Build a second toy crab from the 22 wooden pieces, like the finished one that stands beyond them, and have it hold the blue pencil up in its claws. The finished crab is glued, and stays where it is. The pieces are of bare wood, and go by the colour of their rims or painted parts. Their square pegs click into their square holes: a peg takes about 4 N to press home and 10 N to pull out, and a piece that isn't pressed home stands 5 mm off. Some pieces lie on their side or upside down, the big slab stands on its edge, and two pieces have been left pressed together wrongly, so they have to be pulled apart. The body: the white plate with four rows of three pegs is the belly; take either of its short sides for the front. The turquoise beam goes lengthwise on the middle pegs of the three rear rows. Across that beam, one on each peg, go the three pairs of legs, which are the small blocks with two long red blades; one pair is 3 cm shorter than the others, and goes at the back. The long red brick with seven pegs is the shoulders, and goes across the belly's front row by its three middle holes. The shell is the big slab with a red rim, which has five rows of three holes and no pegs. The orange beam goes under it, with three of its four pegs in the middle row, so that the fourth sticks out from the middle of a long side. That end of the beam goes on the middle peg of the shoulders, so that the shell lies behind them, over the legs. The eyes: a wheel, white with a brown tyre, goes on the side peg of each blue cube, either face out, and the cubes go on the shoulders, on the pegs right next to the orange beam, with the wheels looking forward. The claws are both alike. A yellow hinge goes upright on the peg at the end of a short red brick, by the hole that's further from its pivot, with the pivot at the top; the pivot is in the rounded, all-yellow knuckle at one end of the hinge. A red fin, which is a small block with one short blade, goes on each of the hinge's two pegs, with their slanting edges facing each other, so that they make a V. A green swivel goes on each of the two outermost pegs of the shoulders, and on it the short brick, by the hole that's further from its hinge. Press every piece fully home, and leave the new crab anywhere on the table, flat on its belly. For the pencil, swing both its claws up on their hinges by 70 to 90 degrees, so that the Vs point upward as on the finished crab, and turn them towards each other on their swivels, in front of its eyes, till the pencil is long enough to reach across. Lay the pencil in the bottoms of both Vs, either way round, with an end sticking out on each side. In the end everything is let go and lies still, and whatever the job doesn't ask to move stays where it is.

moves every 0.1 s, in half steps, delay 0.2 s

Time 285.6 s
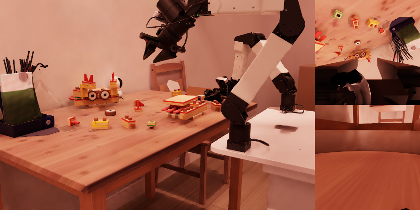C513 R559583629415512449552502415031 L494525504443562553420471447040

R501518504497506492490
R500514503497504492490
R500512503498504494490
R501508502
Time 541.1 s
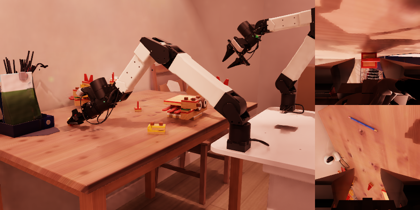C513 R589538637439571536543567439046 L416589542417548528468501405053

L502504499499502498466
L502504499499500498479
L502504499499500498489
L502504499499500498489
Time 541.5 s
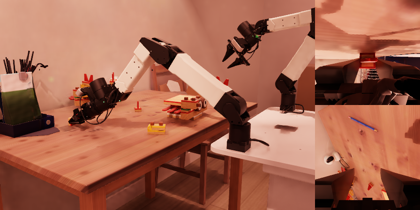C513 R589538637439571536543567439046 L415589542417548529468501405031

L502504499500500500489
L506472498
L512440496499500498490
L529444492486506491490
L543460488475510486490
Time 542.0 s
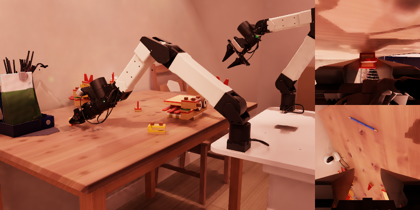C513 R589538637439571536543567439046 L417586541418550528468500405031

L559490482466514480490
L566500479464516477490
L565494480465518479490
L564492479464518481490
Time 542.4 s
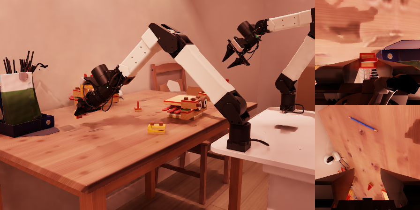C513 R589538637439571536543567439046 L426581537427564524460488409031

L564494479464518481490
L565494478464518481490
L564492476466518480490
L564492476466520480490
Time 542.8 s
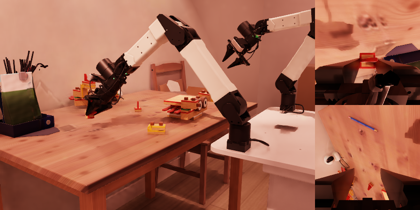C513 R589538637439571536543567439046 L437580533438576518448477418031

L562492477466520480490
L562488477466522480490
L562488477467522482490
L562488477469522481490
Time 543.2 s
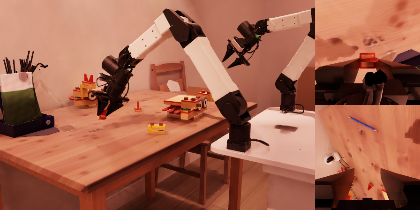C513 R589538637439571536543567439046 L451579528453588506433468433031

L561488478469522481490
L562488477469522481490
L561488475469524481490
L561486475469524478490
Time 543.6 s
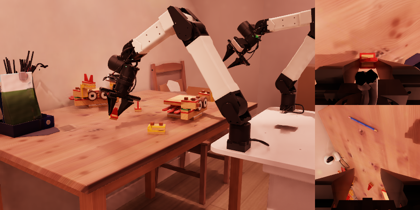C513 R589538637439571536543567439046 L463577524465593494420467451031

L561486475469524478490
L561488475469524478490
L563490474469526478490
L563490474471526477490
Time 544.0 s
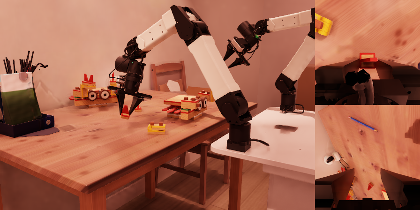C513 R589538637439571536543567439046 L472575521475595482410471468031

L563490474471524477490
L561490475471524477490
L540492481479516485490
L534492483482514486490
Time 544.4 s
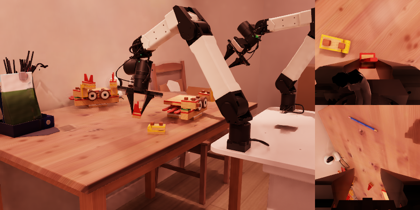C513 R589538637439571536543567439046 L485573516486593467402482489031

L533492484483514487490
L534494483482514486490
L529494486486510488490
L522498486489508491490
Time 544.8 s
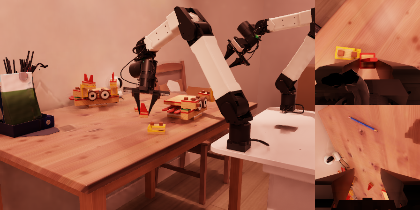C513 R589538637439571536543567439046 L490573514490591459401489499031

L519502489490506493490
L517504490493506493490
L517504490493506493490
L516504491493506493490
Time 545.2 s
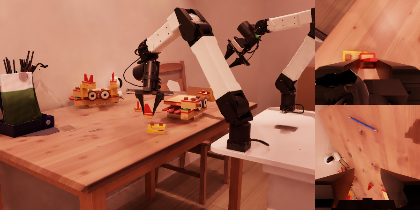C513 R589538637439571536543567439046 L493573513493589455400493503031

L516504491493506493490
L511500492494504495490
L507496493
L504496495
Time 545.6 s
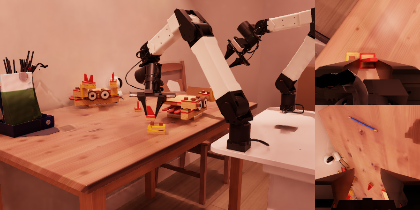C513 R589538637439571536543567439046 L495575512494588453400497506031

L504496495
L504494495
L504494495
L503496498
L502496499
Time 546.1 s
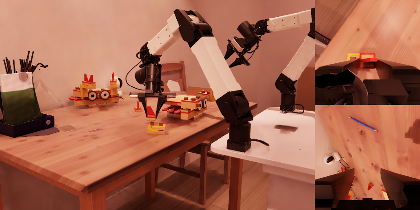C513 R589538637439571536543567439046 L495575512495588452400498507031

hold
hold
hold
L500502500
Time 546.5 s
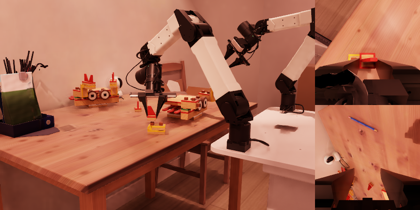C513 R589538637439571536543567439046 L496574512495587451400498507031

L500506497
L500508497
L500508500
L498508501
L498508501
L498508501
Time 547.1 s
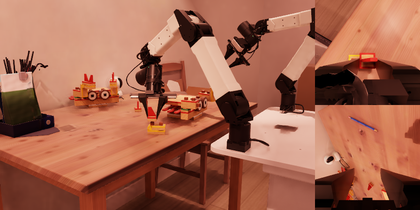C513 R589538637439571536543567439046 L496575511495587451400498507031

L498508501
L500508500
L500510500
L500512500
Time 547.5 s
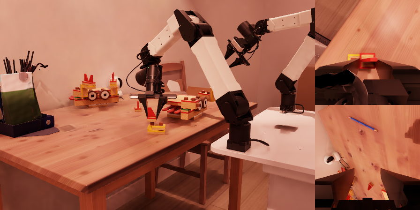C513 R589538637439571536543567439046 L496576512495587452400498507031

L500514500
L500514500
L500514500
L500516503
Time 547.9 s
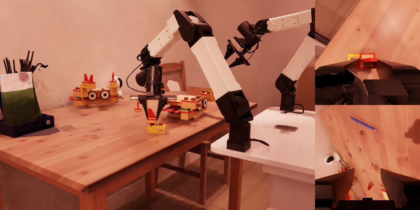C513 R589538637439571536543567439046 L496577511495587452400498507031

L501518504
L501514504
L501512504
L500512503
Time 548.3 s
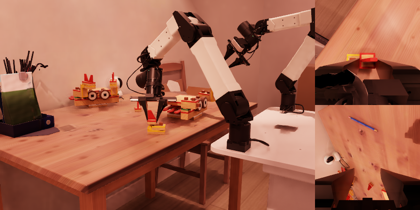C513 R589538637439571536543567439046 L496578511494587451400498508031

L501512504
L501512504
L500508503
L500506503
L502504503
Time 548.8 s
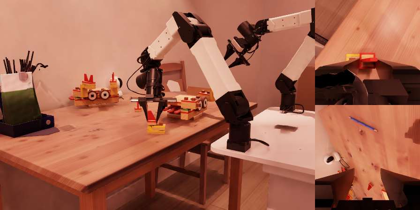C513 R589538637439571536543567439046 L496579511494587451400498508031

L502504503
hold
hold
L501504502
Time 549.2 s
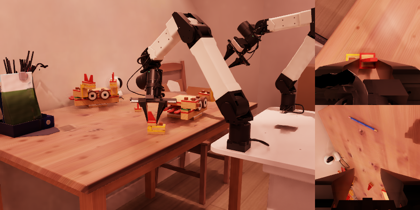C513 R589538637439571536543567439046 L496580512494587451400498508031

L501508502
L503508500
L501506502
L502502499
L500496497
L500498497500502500514
L502498499500502500507
L500496497
L501494494
L499494496
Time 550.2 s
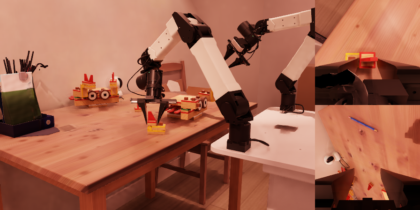C513 R589538637439571536543567439046 L496580512494588452400497508038

L499494496
L499494496
L501466512
L501440529
L500444542507496503500
L501464546516490505500
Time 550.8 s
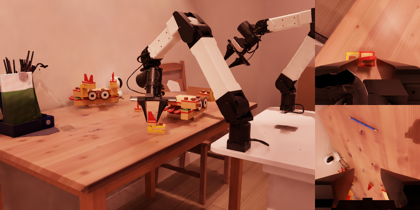C513 R589538637439571536543567439046 L495577514493588453400497508037

L496484550527484507500
L490494551534484510500
L485496558538484512517
L483498559538484512517
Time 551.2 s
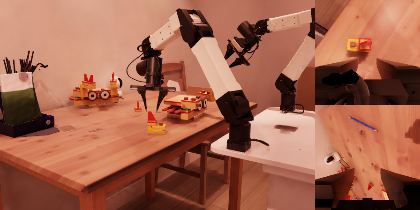C513 R589538637439571536543567439046 L495571524492594466400492501037

L485500561540484511509
L483500562541486510500
L481498563543486511500
L480496564543488511500
